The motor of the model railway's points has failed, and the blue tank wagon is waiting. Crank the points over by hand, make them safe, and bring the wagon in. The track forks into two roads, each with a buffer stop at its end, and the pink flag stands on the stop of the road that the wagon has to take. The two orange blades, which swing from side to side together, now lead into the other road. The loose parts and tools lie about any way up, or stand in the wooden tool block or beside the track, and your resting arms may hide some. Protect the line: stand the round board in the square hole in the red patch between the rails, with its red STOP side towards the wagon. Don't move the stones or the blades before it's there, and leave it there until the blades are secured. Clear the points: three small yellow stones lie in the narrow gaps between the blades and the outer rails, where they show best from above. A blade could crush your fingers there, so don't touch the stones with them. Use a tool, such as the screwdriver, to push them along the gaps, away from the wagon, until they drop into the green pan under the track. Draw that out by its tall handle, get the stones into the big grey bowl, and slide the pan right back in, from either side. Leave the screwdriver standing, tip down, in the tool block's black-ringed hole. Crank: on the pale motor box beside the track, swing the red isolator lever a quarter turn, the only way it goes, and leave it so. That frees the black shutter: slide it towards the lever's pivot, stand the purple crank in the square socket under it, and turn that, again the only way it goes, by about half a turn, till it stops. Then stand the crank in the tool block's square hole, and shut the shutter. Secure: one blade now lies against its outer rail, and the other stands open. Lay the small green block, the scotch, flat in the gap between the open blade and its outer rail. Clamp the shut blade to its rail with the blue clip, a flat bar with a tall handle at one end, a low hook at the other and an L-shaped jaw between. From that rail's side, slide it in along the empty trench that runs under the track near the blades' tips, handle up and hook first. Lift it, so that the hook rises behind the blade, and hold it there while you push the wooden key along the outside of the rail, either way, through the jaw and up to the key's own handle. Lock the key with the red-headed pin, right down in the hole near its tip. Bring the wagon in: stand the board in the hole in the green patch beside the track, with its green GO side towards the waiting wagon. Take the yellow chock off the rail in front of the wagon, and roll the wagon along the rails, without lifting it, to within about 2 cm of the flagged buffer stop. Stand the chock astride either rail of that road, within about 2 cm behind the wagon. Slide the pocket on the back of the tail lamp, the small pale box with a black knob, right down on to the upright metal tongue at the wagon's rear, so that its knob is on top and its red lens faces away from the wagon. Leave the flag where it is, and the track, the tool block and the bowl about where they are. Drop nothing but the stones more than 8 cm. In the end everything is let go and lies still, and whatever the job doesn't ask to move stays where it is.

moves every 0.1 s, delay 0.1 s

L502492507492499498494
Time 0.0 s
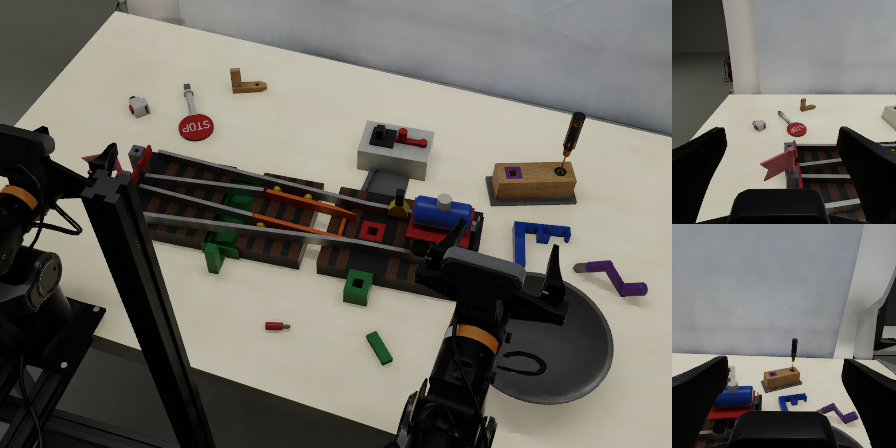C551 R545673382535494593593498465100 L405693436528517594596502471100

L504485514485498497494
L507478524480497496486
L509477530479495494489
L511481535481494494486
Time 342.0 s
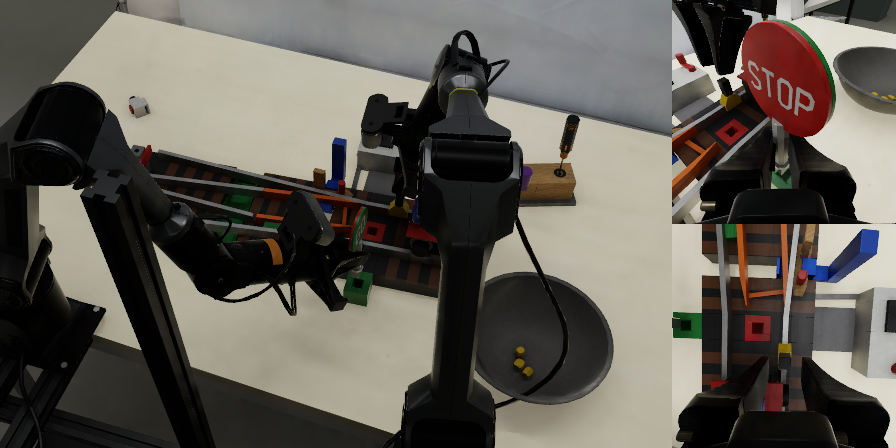C551 R520713440470595506523501597029 L502719408583541539542501409012

L501506499499491499490
L501503499499494498490
L501501500500497499490
L502499500
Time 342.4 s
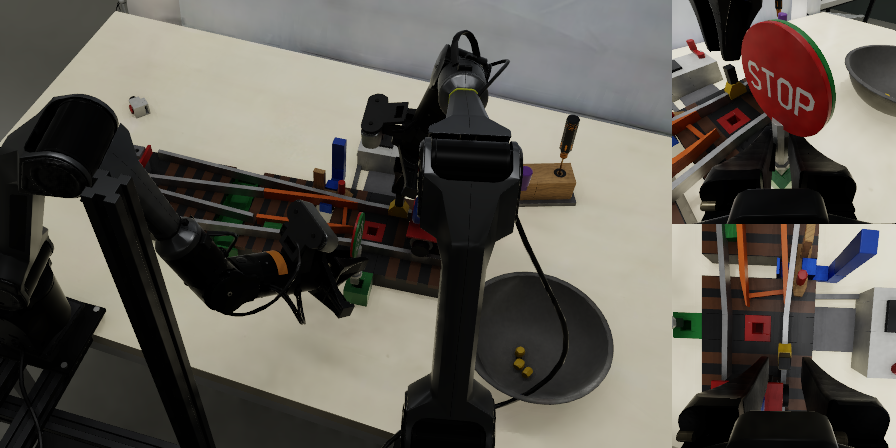C551 R520713440470595506523501597029 L501721408579542545550499413012

L503498499
L503498499
L502498499
L502498499
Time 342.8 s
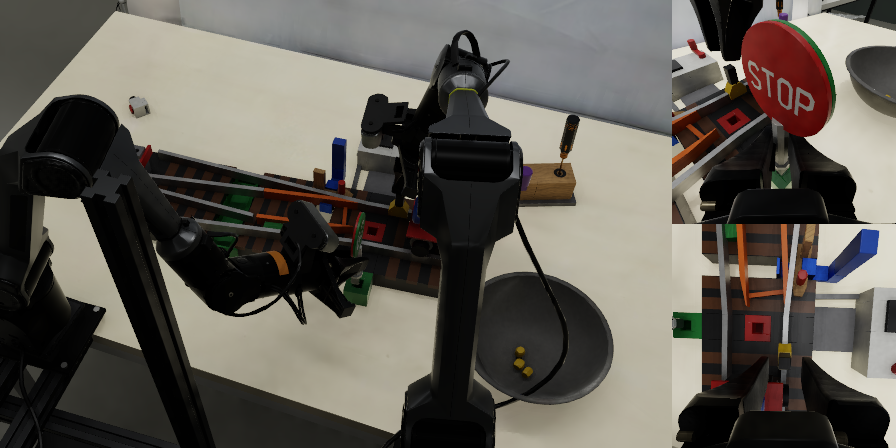C551 R520713440470595506523501597029 L502721408579542545550498414012

L501499500
L501499500
hold
hold
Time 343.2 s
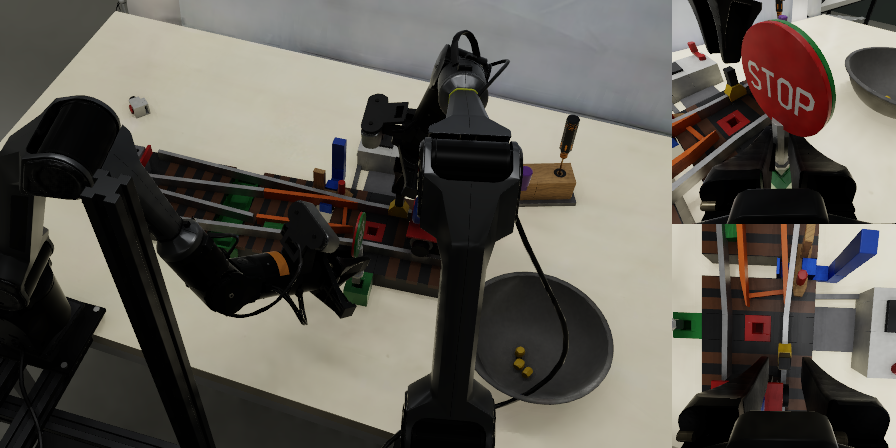C551 R520713440470595506523501597029 L502721408579541546550499414012

L500503501
L499505502
L499507502
L500507501
L500508501
L499509501
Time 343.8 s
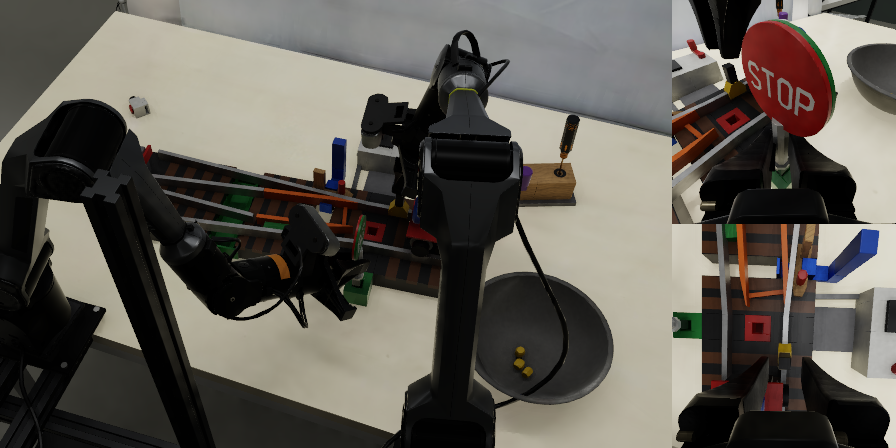C551 R520713440470595506523501597029 L502723408579541546550500414012

L499507501
L499505501
L498503501
L498502501
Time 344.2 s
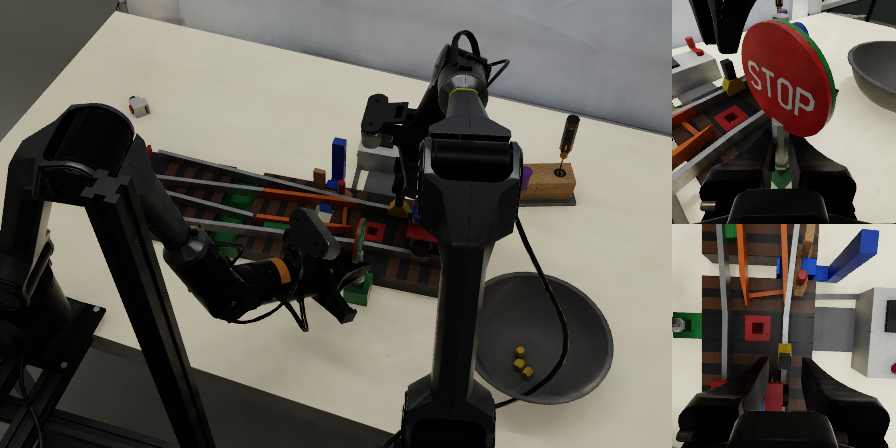C551 R520713440470595506523501597029 L502724408579541546550499414012

L498502501
L499502500
L498502500
L498502500
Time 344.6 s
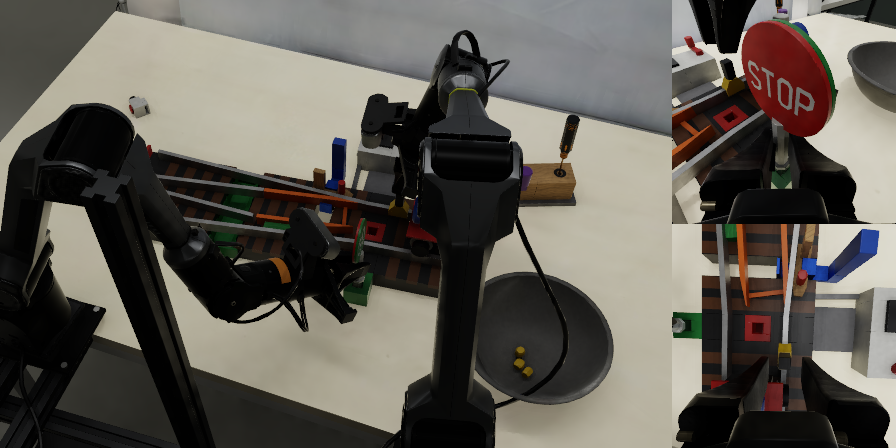C551 R520713440470595506523501597029 L502724408579540546550499414012

L499502500
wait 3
L500503500
L501505500500499501490
L501507501
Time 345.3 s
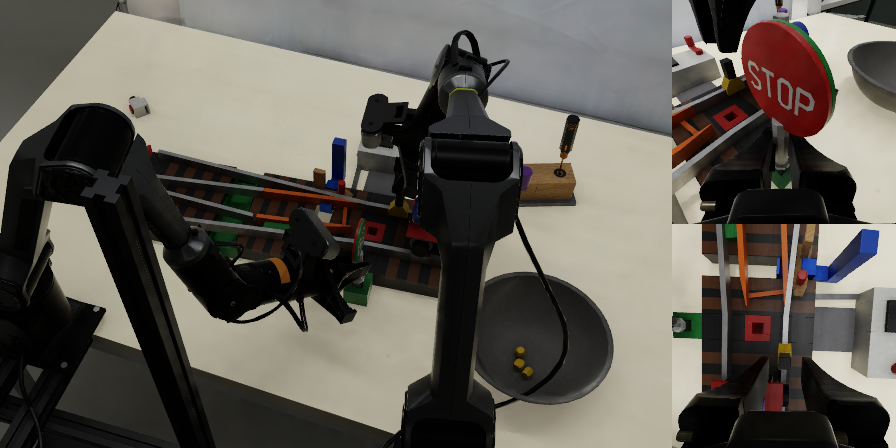C551 R520713440470595506523501597029 L502725408579541546550499414012

L501509501
L501509501
L501506501
L501503501
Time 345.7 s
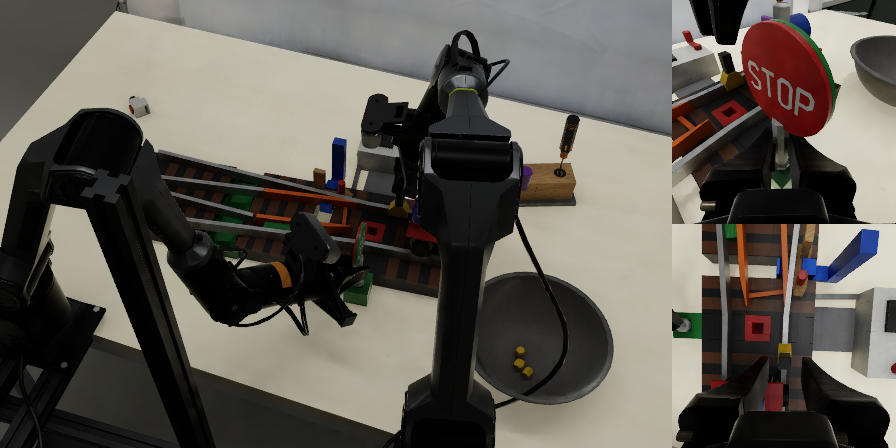C551 R520713440470595506523501597029 L502727408579541546551499414012

hold
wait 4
R500510500 L501500500500500500514
R501519501501502500500 L501500500500500500514
R501521501 L496495496500500500510
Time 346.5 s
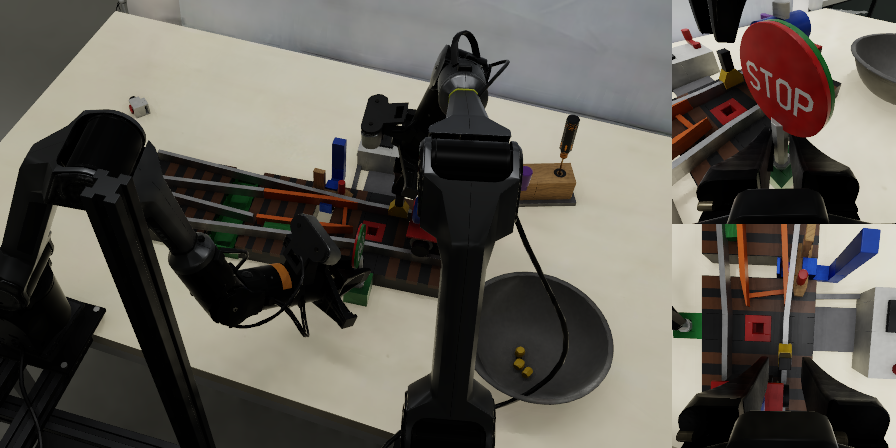C551 R520715440469595505523502597029 L502728408579541546551500414024

R501519502 L491489493
R501512502501500500495 L487486491
R500506501501500500495 L484486490
R500504500501500500491 L480488481496505501500
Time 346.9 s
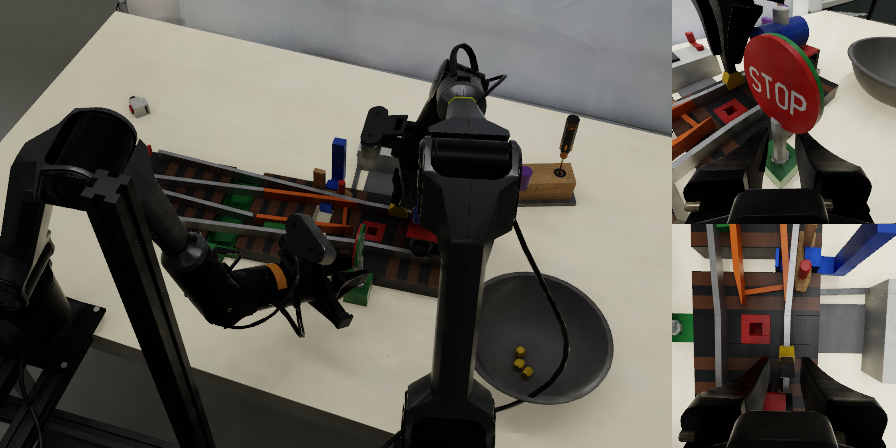C551 R520719440469595506525502597025 L500725406579541546551499414024

R501503500501500500493 L477489471493510502500
R501502501501500500480 L478490465488514503500
R501502501501499500482 L482490462485516503500
R501502501501500500489 L486487463483516503506
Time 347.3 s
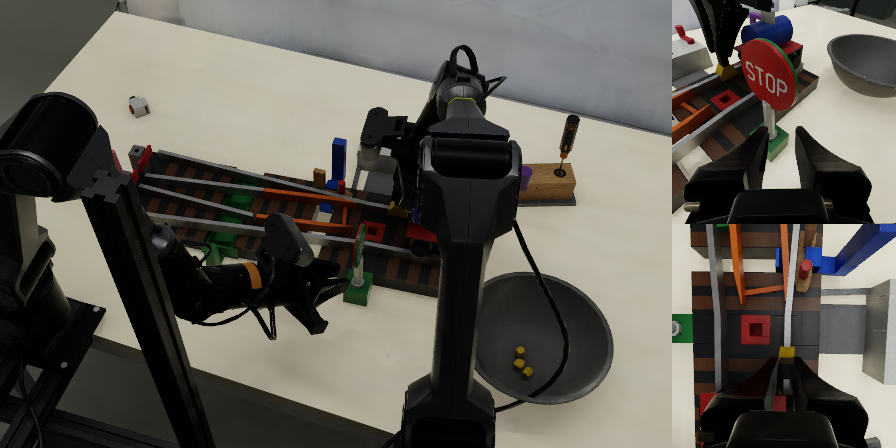C551 R520719440469595506525502597013 L494721399582546535543493410024

R501501500501500500489 L488484464483516503506
R501501500501500500489 L488479469483515504505
L488475473483515505500
L488470487486512508506
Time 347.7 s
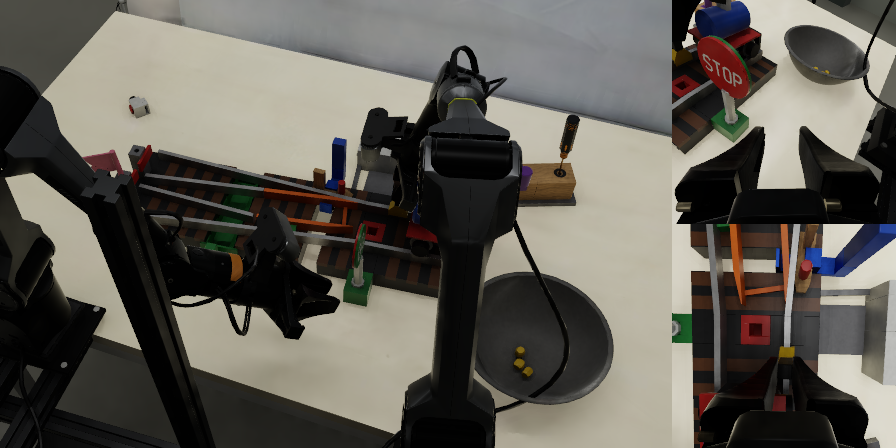C551 R520719440469595506524502597012 L490713387584554508526473407032

L490466498488509511505
L494468514494503512506
L496473525499499513500
L496480527502497512500
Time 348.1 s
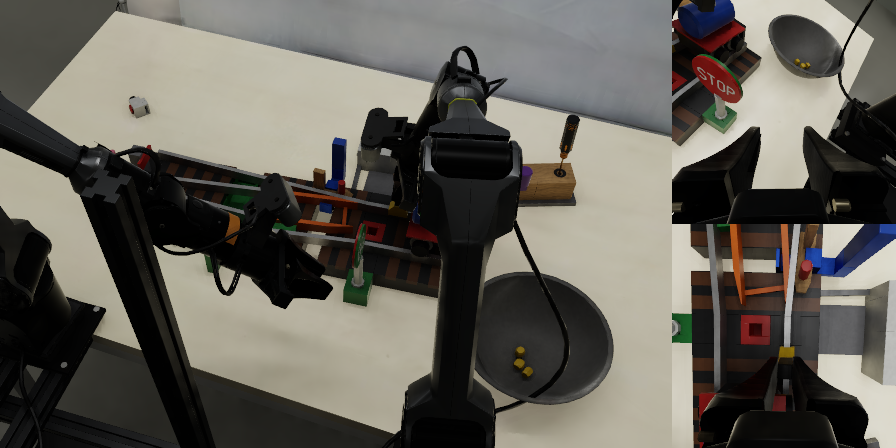C551 R520719440469595507524501597012 L488703390577564498525467409040

L499485526503496510500
L501489523503495507500
L503492519503496505500
L503495515502496504500
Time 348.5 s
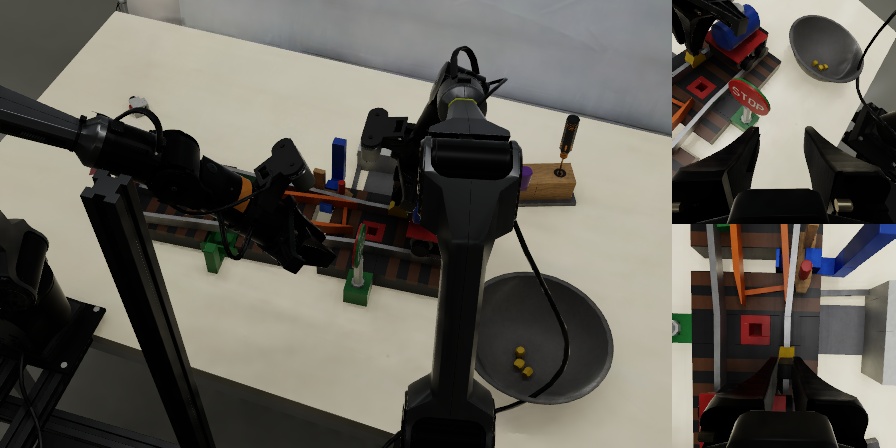C551 R520719440469595507524501597012 L489698397571570502531472409040

L503497513502497504500
L503497511502498504500
L502497510502498503500
L502497509502498503500
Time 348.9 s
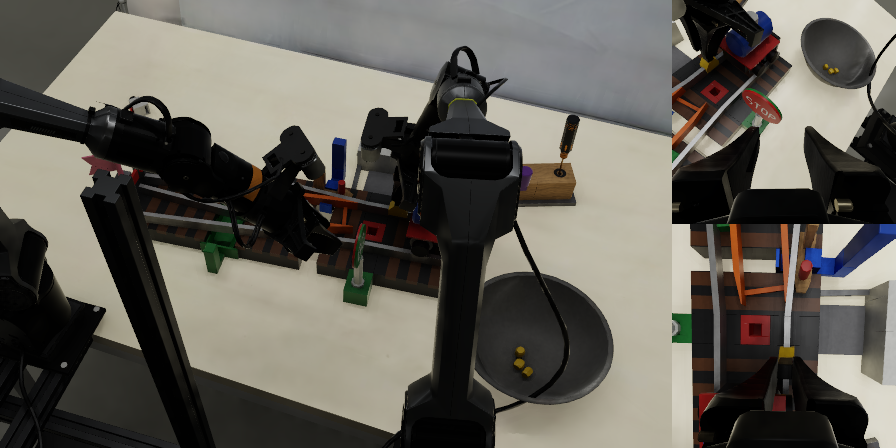C551 R520719440469595507524501597012 L490697400568573506535475410040

L502497509501498503500
L502498508501498502500
L500499506
L499499503
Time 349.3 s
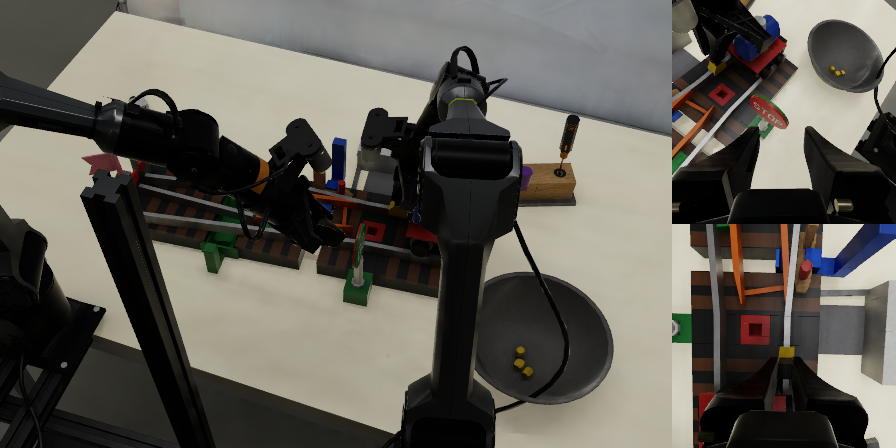C551 R520719440469595507524501597012 L491696403566575508537477410040

L499499502
L499499502
L499499502
hold
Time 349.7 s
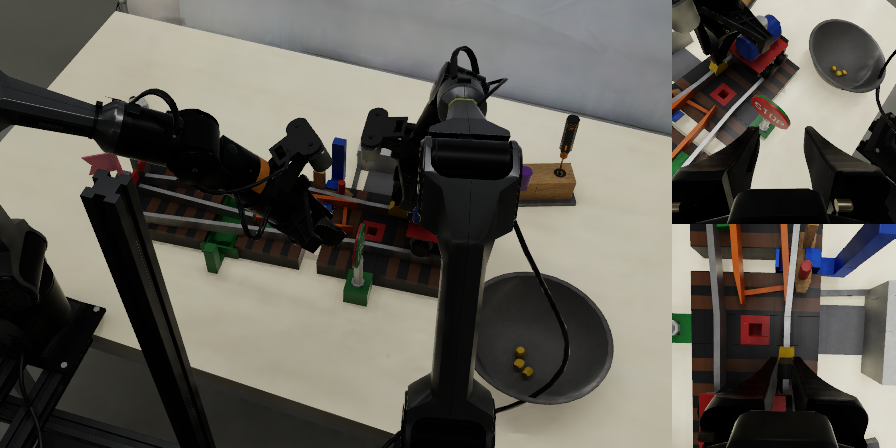C551 R520719440469595507524501597012 L491696403566575508538477410040

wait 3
R500496500
R500492499
R500489499
R500486499
R501474508504500499490 L509498503502496501500
R503462518509501498490 L518497505503492501500
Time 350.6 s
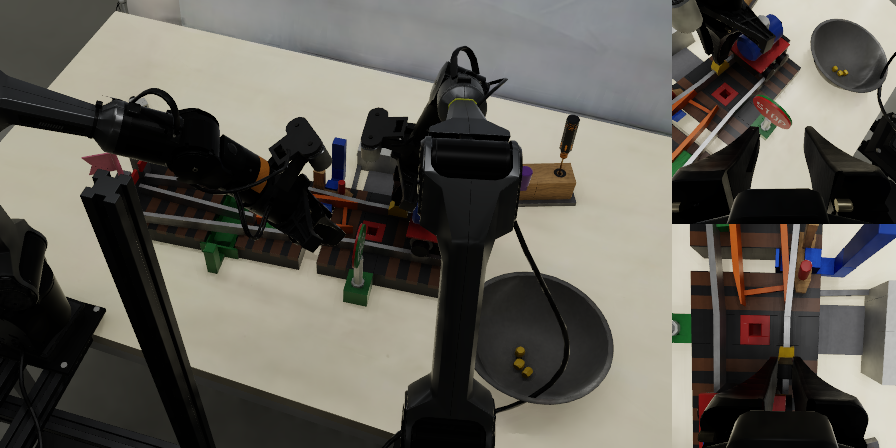C551 R520719440469595507524501597012 L491696404566575509539477411040

R504458521511501498490 L520498506503491501500
R506451526514501498490 L521501506504490502500
R508448528516502498490 L522502508504489503500
R509449525515502498490 L524502509504487503500
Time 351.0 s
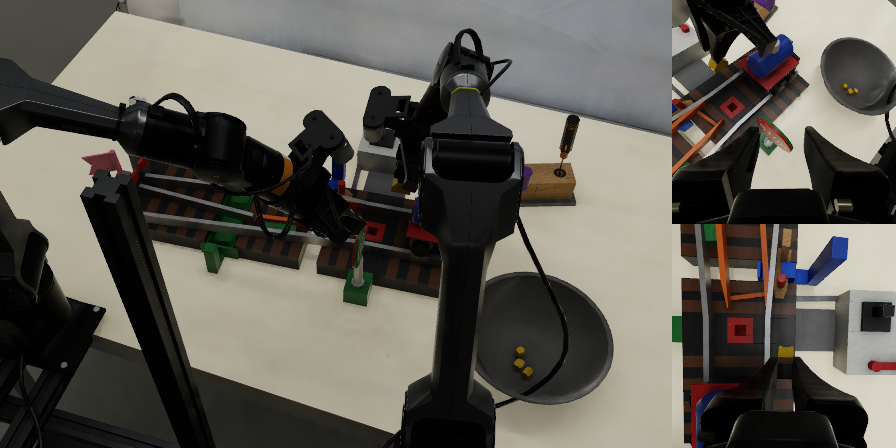C551 R521710446470594516525492597012 L498695406563575520548481414040

R506460517511501498490 L516503506503491502500
R509460516511502498490 L517503506503491502500
R512457517512502498490 L520503508504490503500
R515451519514503498490 L524503510504488503500
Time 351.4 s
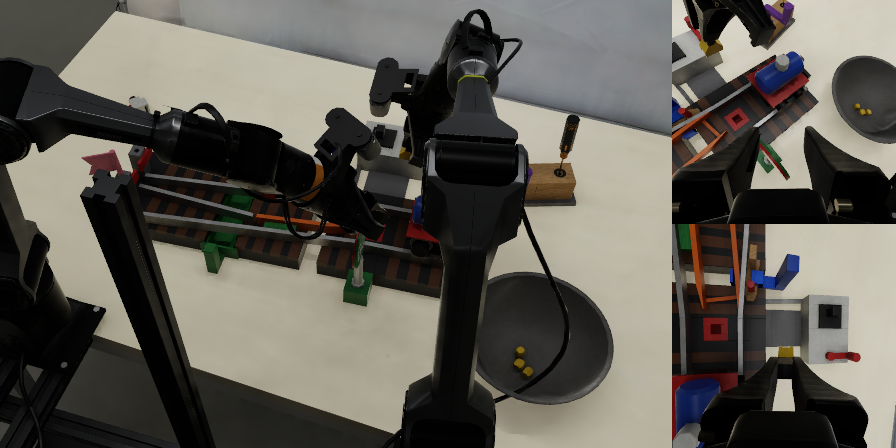C551 R524700453472592528527479594012 L507694409559575531560486421040

R511458514511503498490 L516504507503491502500
R514459512511504498490 L516505507503491502500
R519457511511505497490 L519505508503490503500
R525453512512506497490 L523504510504489503500
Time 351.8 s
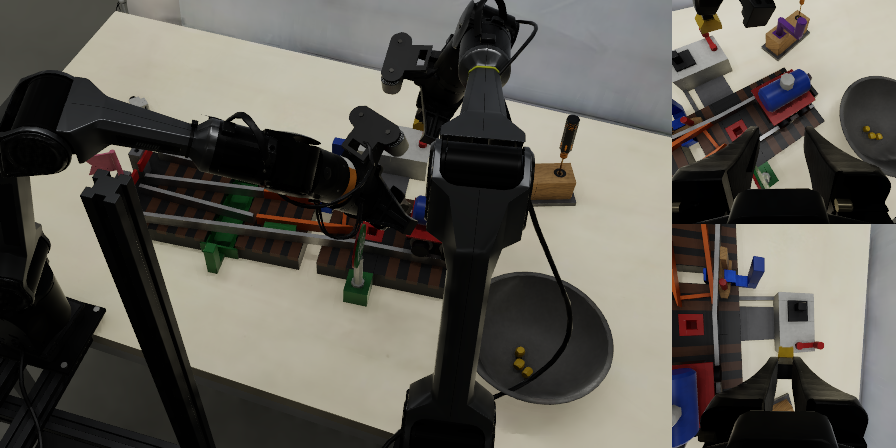C551 R529692457475589538529470591012 L513695412554574540568489427040

R519460509510505498490 L515504507503492503500
R523464504508506498490 L513506508503493503500
R529466499507508498490 L516507509503492503500
R536464498508510497490 L520507511504491503500
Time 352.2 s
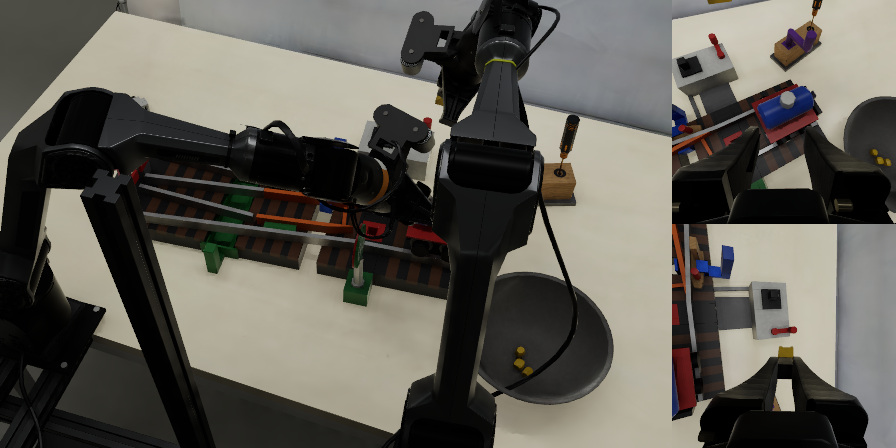C551 R538684461480586547535461585012 L521696415547574548576493435040

R526469498507508498490 L512507508503494502500
R527475493505508498490 L511510510503495502500
R530480487503509499490 L515513514503494502500
R537482483502511499490 L519515518503493502500
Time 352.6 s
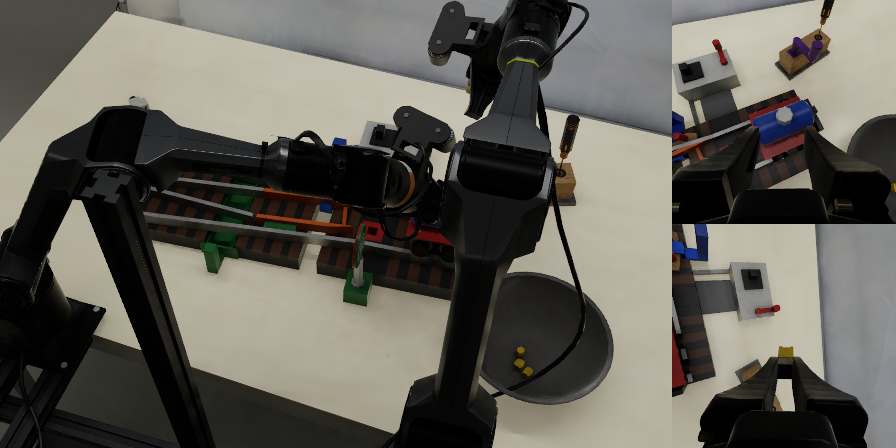C551 R549679459486584552542457580012 L527698418544572553580496441040

R527485486502509499490 L512513514502495502500
R525490483501509499490 L503508509501498502500
R525494478499509500490 L499504504
R530497473498511500490
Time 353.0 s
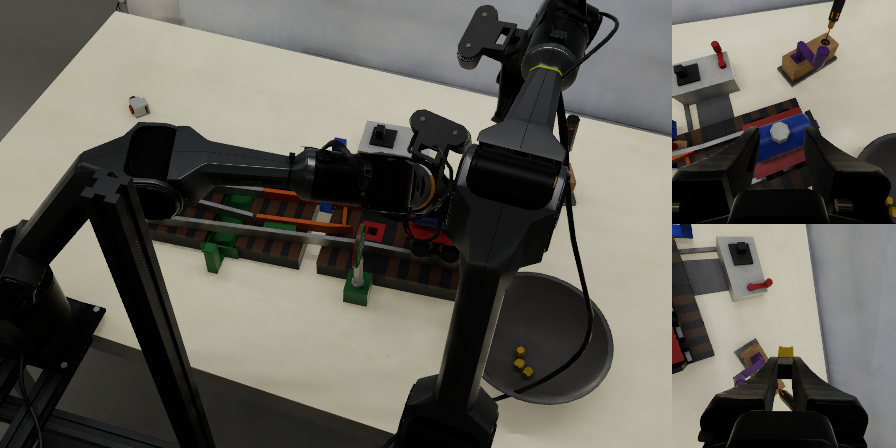C551 R559680454492585553550458576012 L530701421540572556583497444040

R522494480499509500490
R520497478499508500490
R520500475498509501490
R524504470496510501490
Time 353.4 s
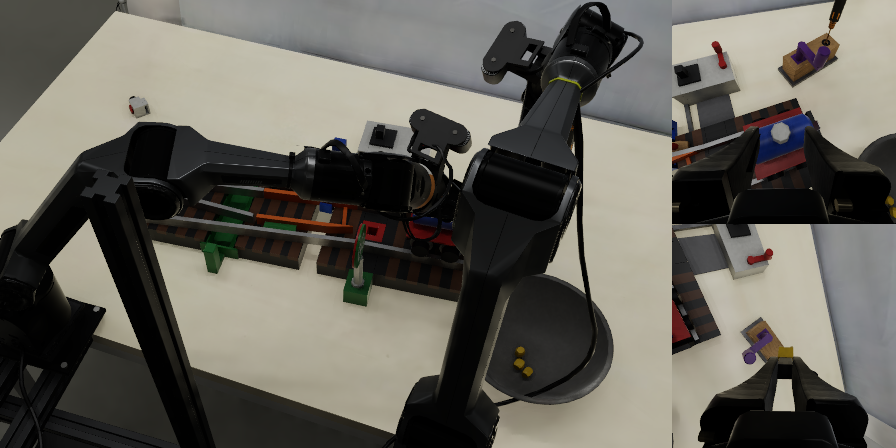C551 R566682447495586550557461573012 L530701421540572556583497444040

R517499478498508500490
R515501477497508501490
R515504473497509501490
R516506470496509502490
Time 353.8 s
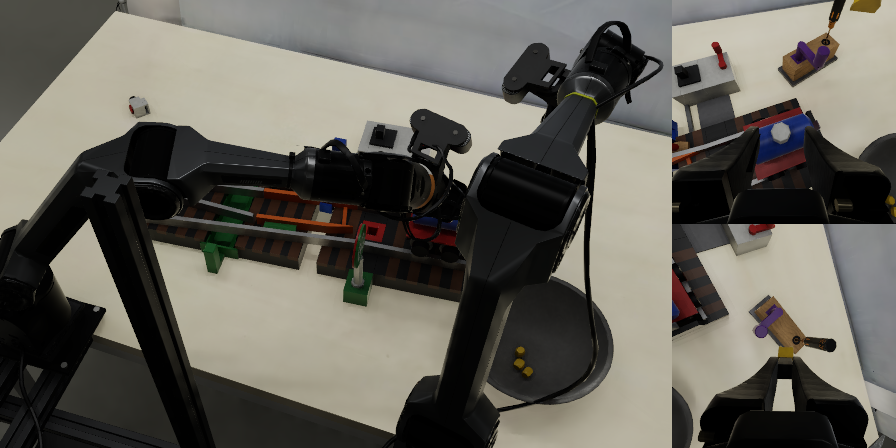C551 R573687439498589546564466569012 L530701422540572556583497444040

R513503476497507501490
R509501480498506501490
R506500482498506501490
R506499483498505501490
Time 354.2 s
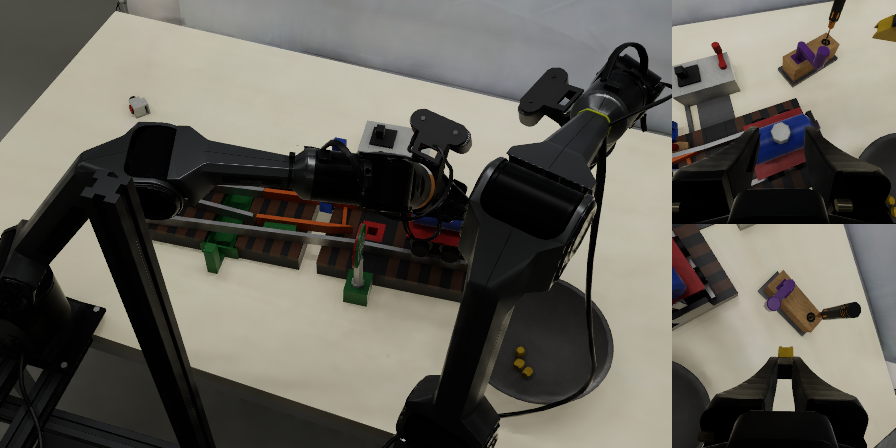C551 R577692431499591541570471565012 L530701422540572556583497444040

R505498485499505500490
R504496487499504500490
R503494490499503500490
R502494491
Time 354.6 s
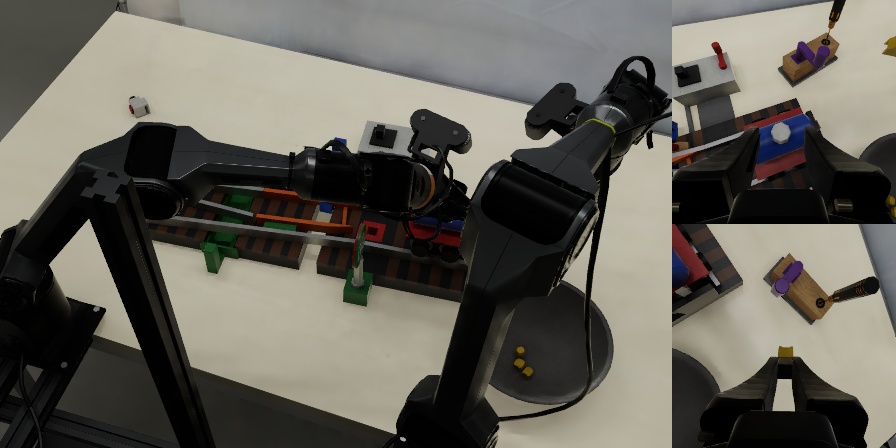C551 R579695426500592539574474563012 L530702422540572556583498444040

R502494491500503500490
R501495491499503500490
R502494492
R501492495
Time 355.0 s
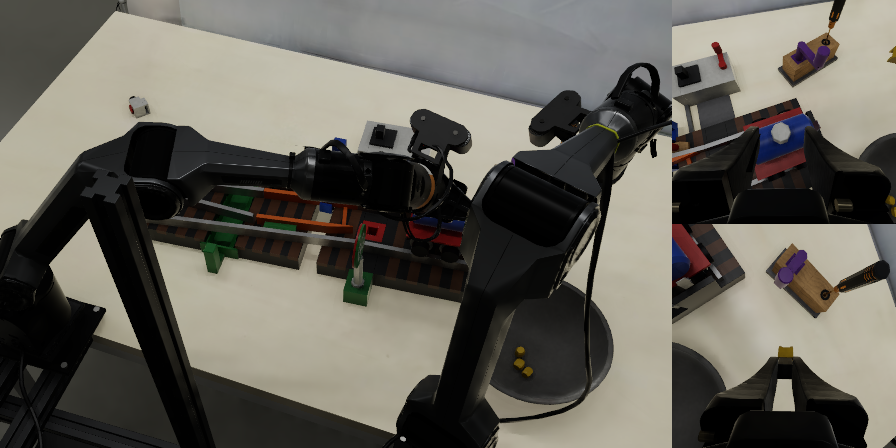C551 R580697424500593537575476561012 L530702422540572556583498444040

R500491497
R500489498
R499489499
R499489499
R499489499
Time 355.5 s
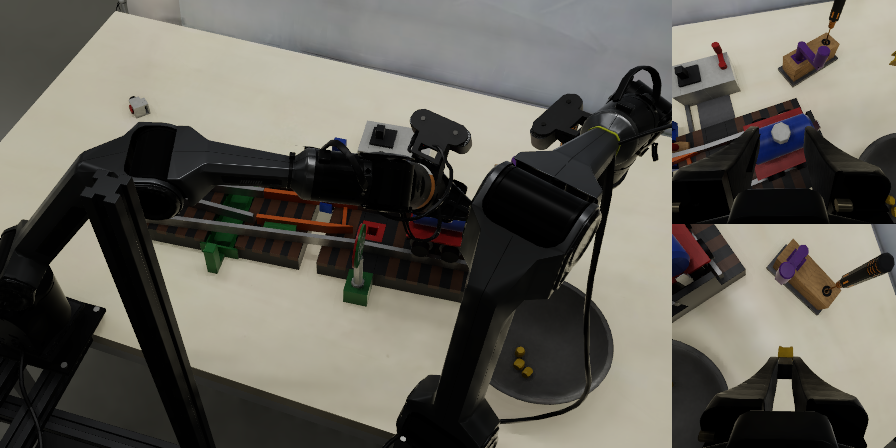C551 R580697423500593537576476561012 L530702422540572556583498444040

R499491499
R499494499
R499497500
R499498500
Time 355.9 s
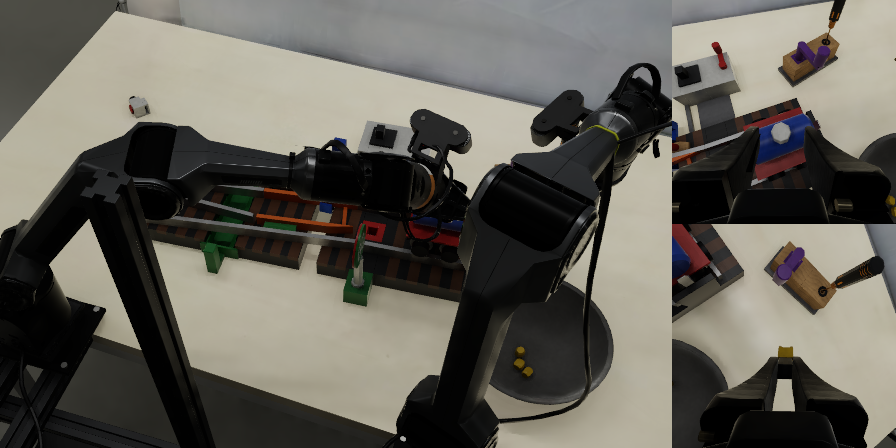C551 R580695423501593538576475560012 L530702422540572556583498444040

hold
hold
hold
L502506503
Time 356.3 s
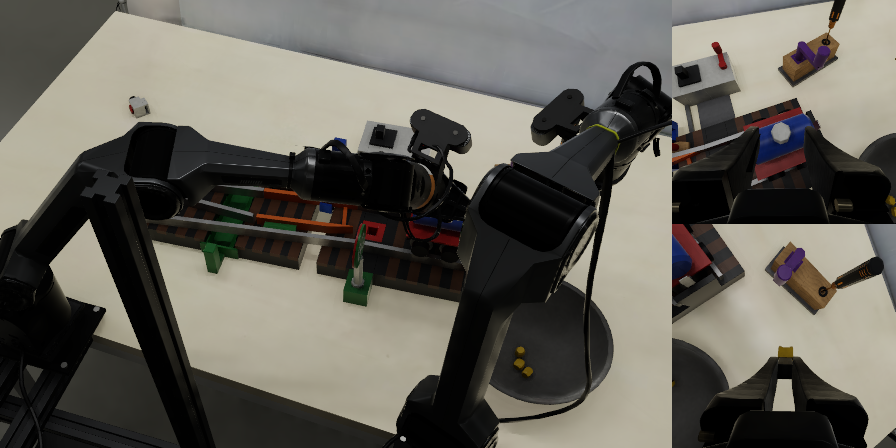C551 R580695423501593538576475560012 L530702422540572556583498444040

L505513506
L506515508
L508514508
L508509506
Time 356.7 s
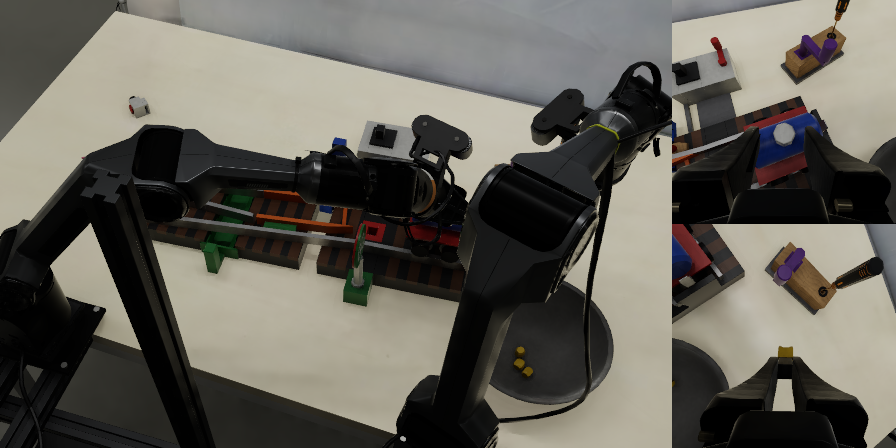C551 R580695423501593538576475560012 L531707424538573557583500444040

L508505504
L507500502500500497487
L506497501500500497487
L506495500500500497493
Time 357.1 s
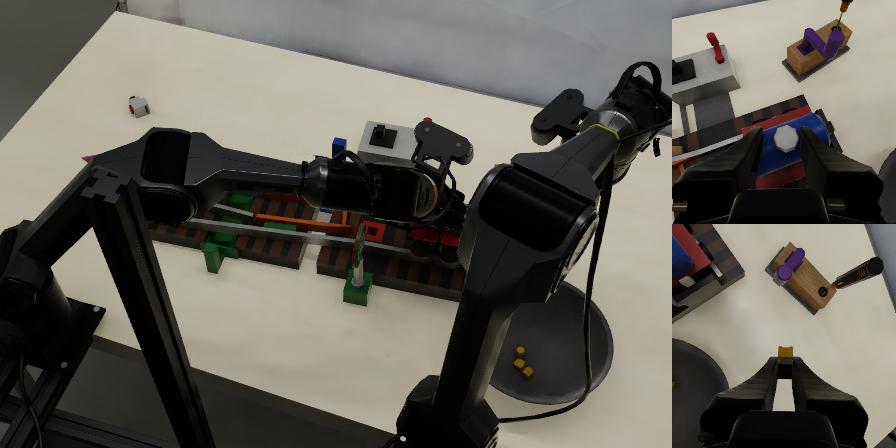C551 R580695423501593538576475560012 L531710425537573557583501444028

L505494500499500497500
L504494500499500497500
L504494500500500497500
L500495500
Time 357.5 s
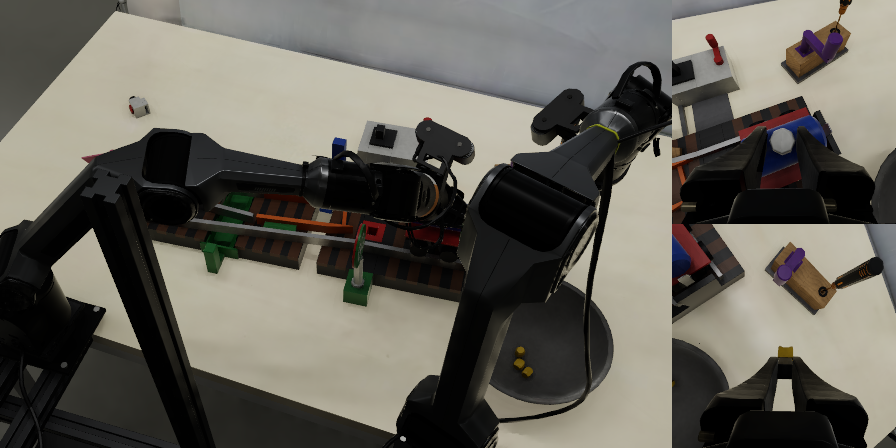C551 R580695423501593538576475560012 L532709425538573557583501444027

L496495501
L487496503499499499500
L478497506498498499500
L468499509498496500500
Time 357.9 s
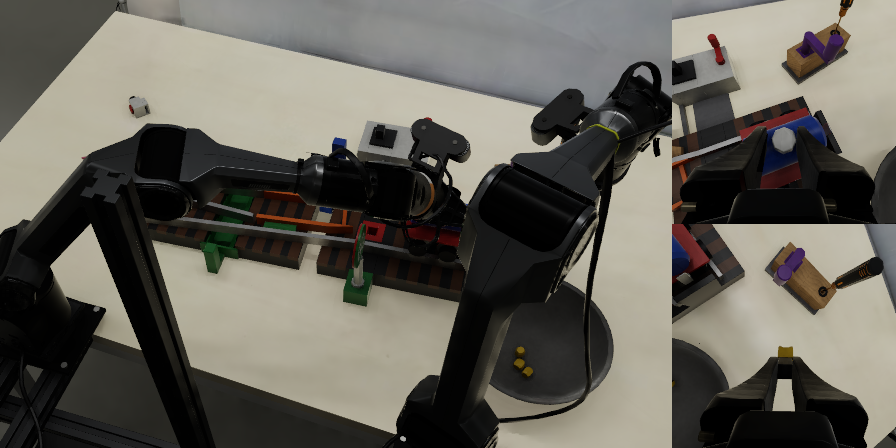C551 R580695423501593538576475560012 L529709425539573556583499444027

L461500511498495500500
L471499509499497500500
L470499509499497500500
L466499509499497501500
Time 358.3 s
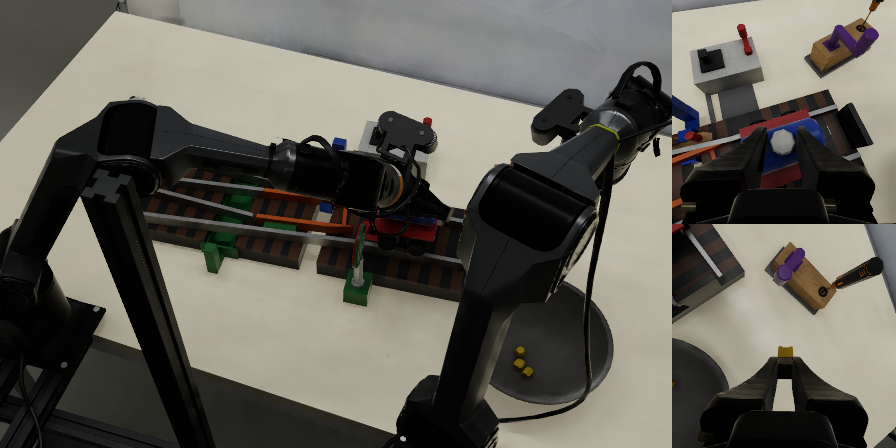C551 R580695423501593538576475560012 L519708428536574557585499448027

L469500507499497500500
L466500507499497500500
L462500508498496500500
L467500507498497500500
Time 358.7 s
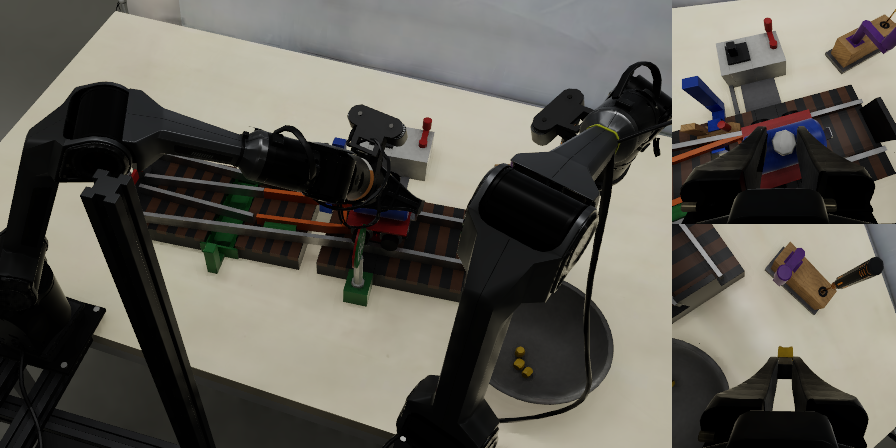C551 R580695423501593538576475560012 L509708430533575557587499451027

L465501507498496501500
L461501507498496501500
L466501505499497501500
L464501506499496501500
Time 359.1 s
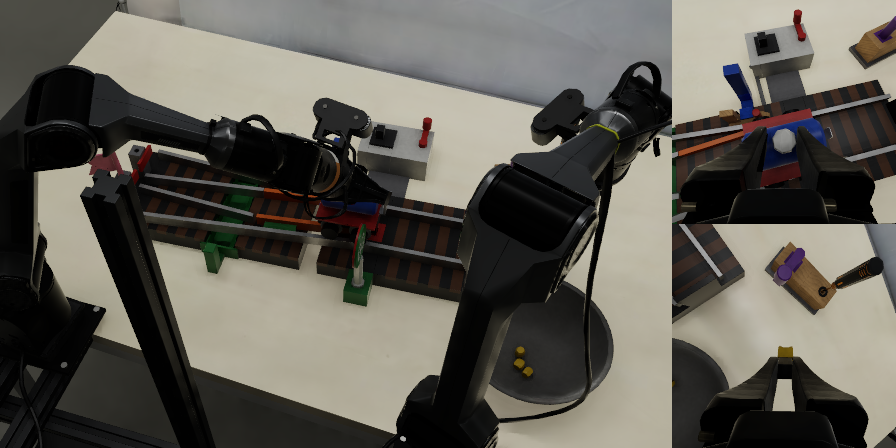C551 R580695423501593538576475560012 L496708433530577557589499455027

L461501506499496501500
L466502505498497500500
L463502506498496501500
L460502506498496501500
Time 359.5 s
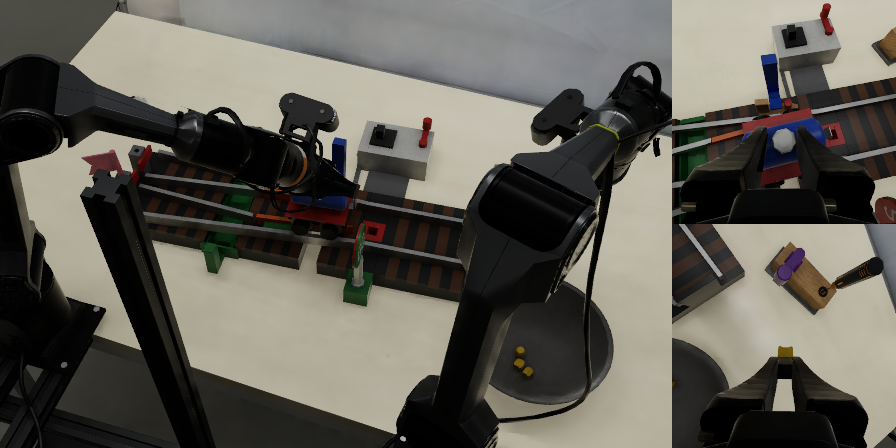C551 R580695423501593538576475560012 L486707435528577557591498458027

L465502505498497501500
L463503505498496501500
L460503505498496501500
L464503504498497501500
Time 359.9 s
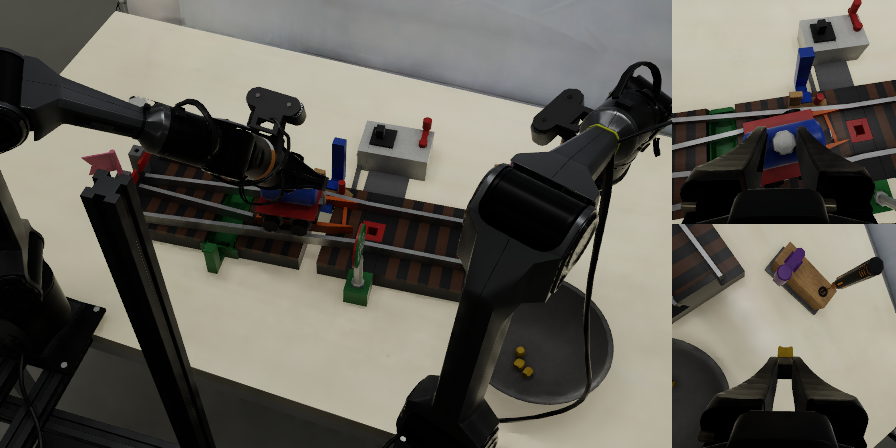C551 R580695423501593538576475560012 L475707437525578557592498461027

L462503504498497501500
L460503504498497501500
L465504503498497501500
L463504503497497502500
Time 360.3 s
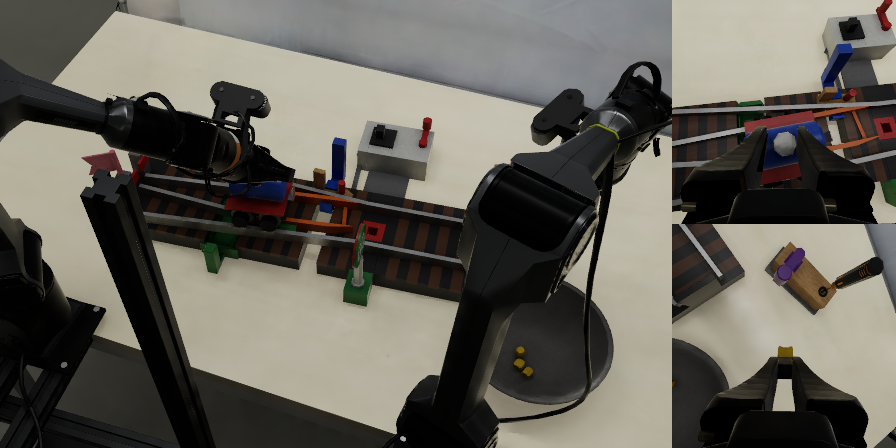C551 R580695423501593538576475560012 L463707439523579557594498465027

L459505503497497502500
L465505502497497502500
L462505502497497502500
L460505502497497501500
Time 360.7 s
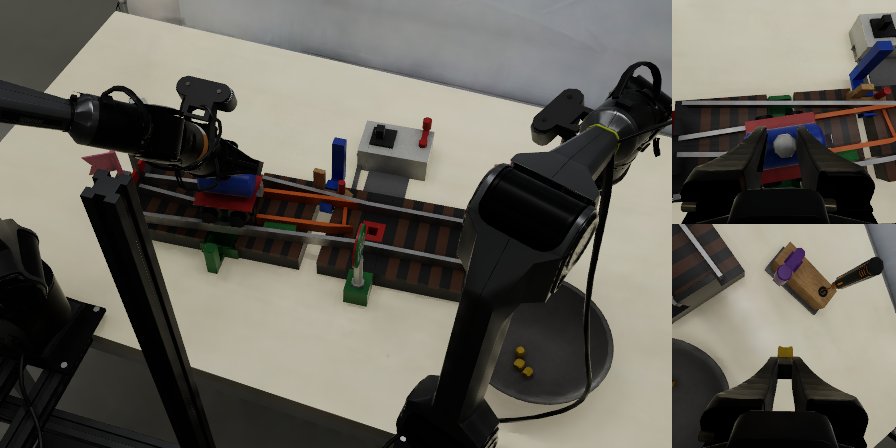C551 R580695423501593538576475560012 L452707441520580556595498469027

L465504501497497501500
L467505501497497502500
L470505501497498501500
L472505500497498501500
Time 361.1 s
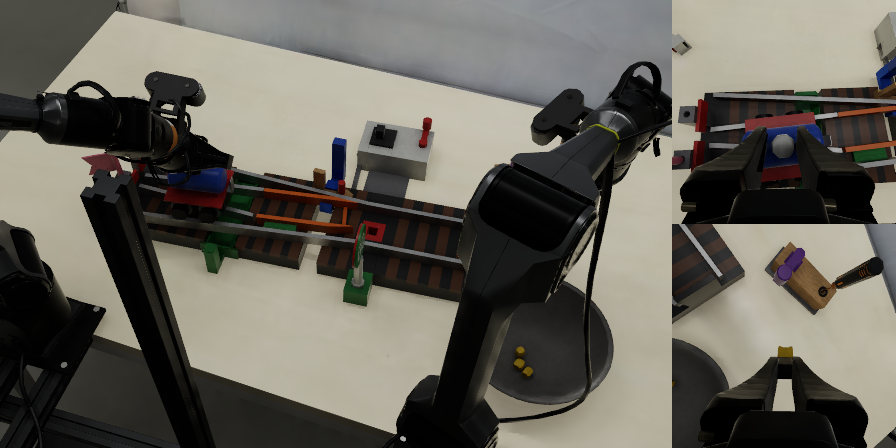C551 R580695423501593538576475560012 L441706443517581556596498473027

L482505498
L485504498
L486504498
L486504498498500500500
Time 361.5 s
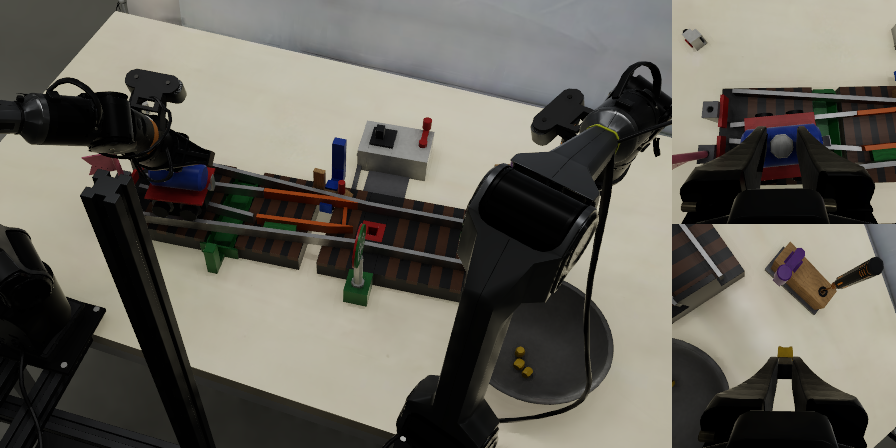C551 R580695423501593538576475560012 L434707444516582555597499475027

L488504498
L490504497
L491504497498499500500
L491505497
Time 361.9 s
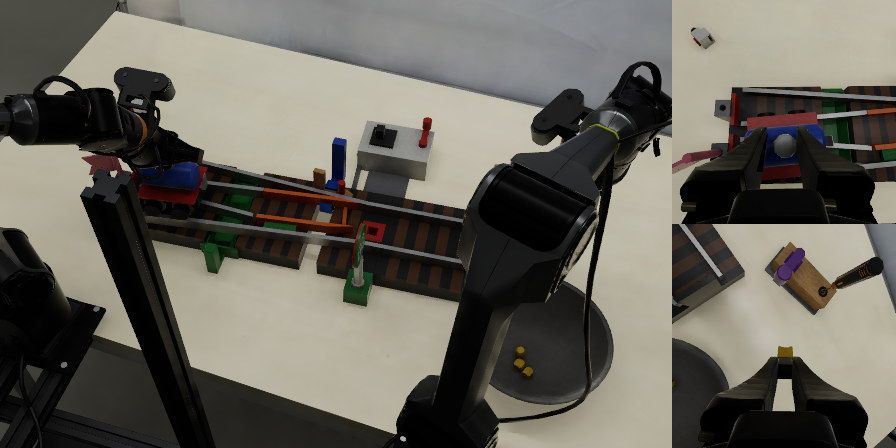C551 R580695423501593538576475560012 L431706445515582555597499475027

L490504497
L492504497
L495504496
L498504496
